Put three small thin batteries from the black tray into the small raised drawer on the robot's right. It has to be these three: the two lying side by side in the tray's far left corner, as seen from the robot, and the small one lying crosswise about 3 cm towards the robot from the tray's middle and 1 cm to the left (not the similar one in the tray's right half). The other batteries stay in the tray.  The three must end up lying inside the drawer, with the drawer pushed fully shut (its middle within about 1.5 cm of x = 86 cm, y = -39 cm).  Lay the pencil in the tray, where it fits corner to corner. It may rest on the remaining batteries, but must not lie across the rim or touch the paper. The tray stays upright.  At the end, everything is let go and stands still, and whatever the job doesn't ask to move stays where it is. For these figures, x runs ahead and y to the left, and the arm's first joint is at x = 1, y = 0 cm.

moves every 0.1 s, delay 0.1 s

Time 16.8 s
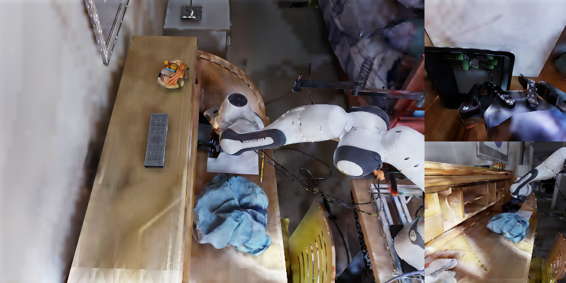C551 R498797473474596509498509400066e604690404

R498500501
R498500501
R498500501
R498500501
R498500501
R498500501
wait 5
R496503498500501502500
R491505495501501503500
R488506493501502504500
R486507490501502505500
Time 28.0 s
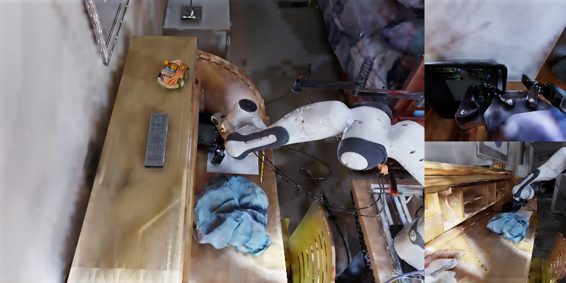C551 R500801470466594505494503400080e606687406

R502503508
R501503505
R500503502
R500503500
R500503500
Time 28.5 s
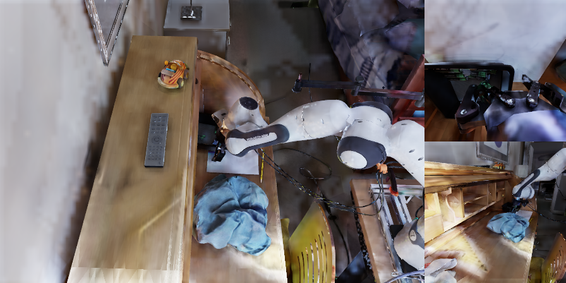C551 R500801472466594505495503400080e607687407

R500503500
R500503500
R500503500
hold
hold
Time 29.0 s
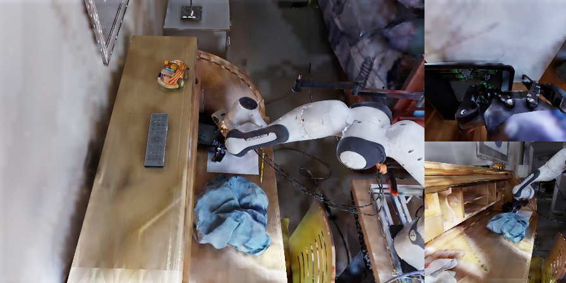C551 R500801472466594504495503400080e607688407

hold
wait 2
R500500501
R498500502
R498500503
R497500504500499499500
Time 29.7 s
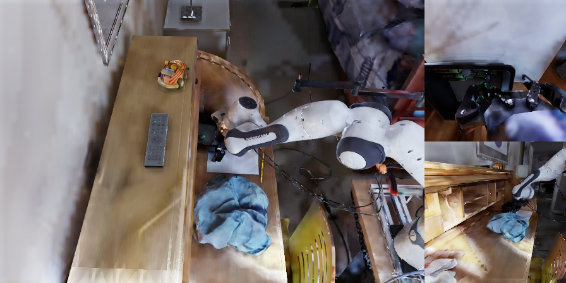C551 R500801472466594504495503400080e606689408

R497500505
R497500506501498499500
R497500507
R496500507
R496500508
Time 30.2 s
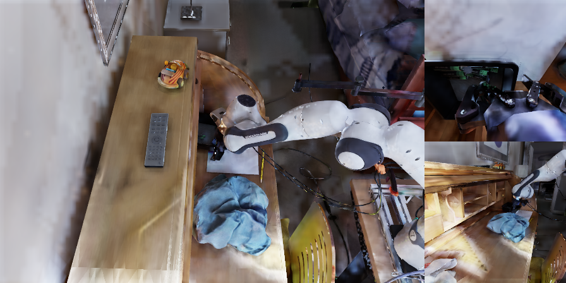C551 R499801473466594503497502400080e606691408

R496500509
R496500509
R496500509
R495500509
R495500508
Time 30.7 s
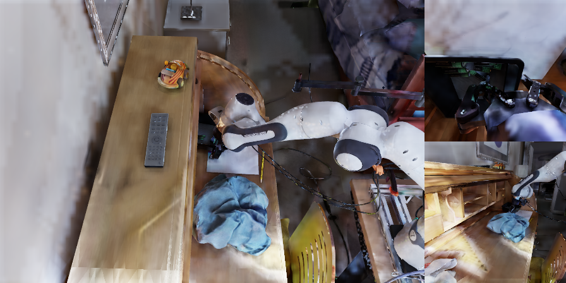C551 R497801475466594503497502400080e606693409

R495500508
R495500508
R495500509
R495500509
R497501507
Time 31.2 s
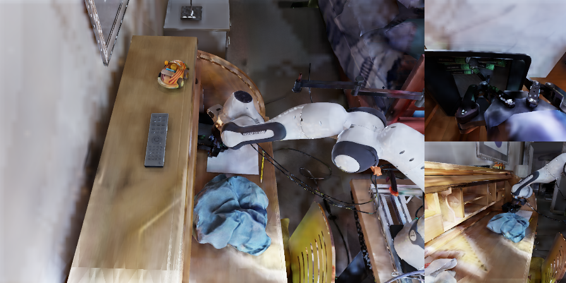C551 R495800477466594502498501400080e606697410

R498501505
R499501503
R500501502
R501501502
R501501502
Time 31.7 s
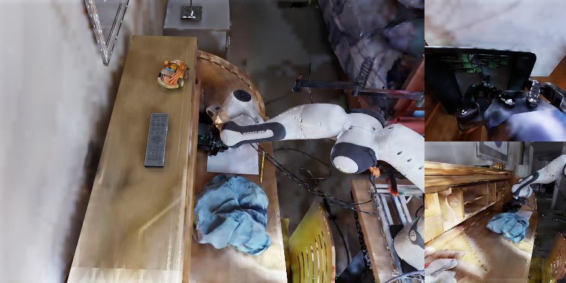C551 R495800478466594503498502400080e606699410

hold
hold
hold
hold
hold
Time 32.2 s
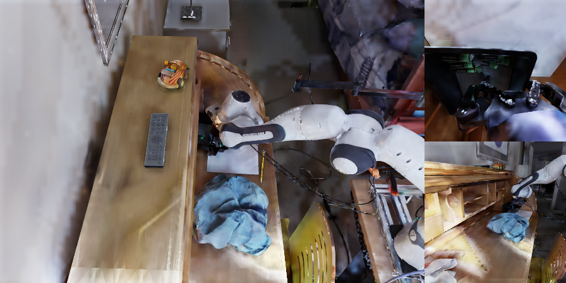C551 R495801479467594504497503400080e606697409

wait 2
R501495495
R502489491
R503471487
R505454483
R510438479501500503500
R517430477503500506500
R523430474505500512479
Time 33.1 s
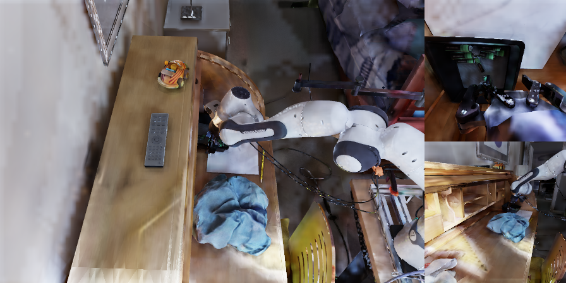C551 R493788477464593506497505400080e607688408

R527433469506499516479
R521435466506497519471
R515435465505495520480
R504435469504493520478
R496435473504492519487
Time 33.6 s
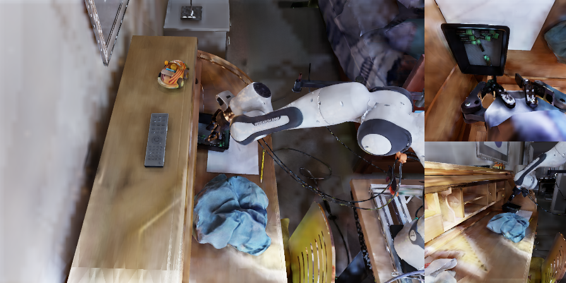C551 R493766470443582512495511401048e615668406

R499452481504494513489
R504470486503496508500
R507485489503498504500
R508492490503498502500
R507492491503498501500
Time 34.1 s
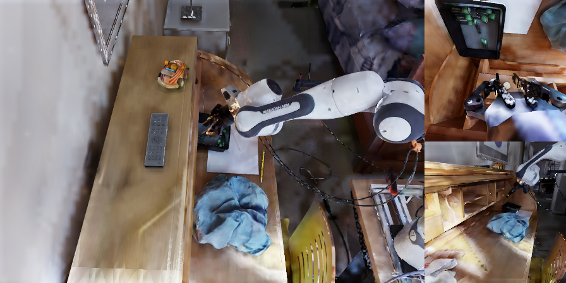C551 R491757467435575511497512401037e621662408

R507491492503498501500
R507491493
R507494495
R505498497
R503500499
